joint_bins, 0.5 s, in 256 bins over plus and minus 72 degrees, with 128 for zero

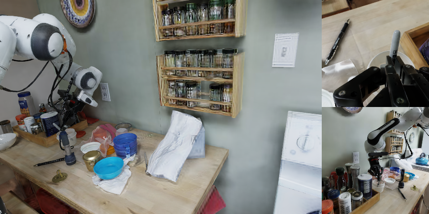R joints 2 39 26 -96 14 103 42, 443 333 93, -62 23 -75, 37 93 -2, 11. Camera -57 -631 517, 77 54 -34, 55 -83 -8

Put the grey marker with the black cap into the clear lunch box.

130 128 125 128 129 127 126 0
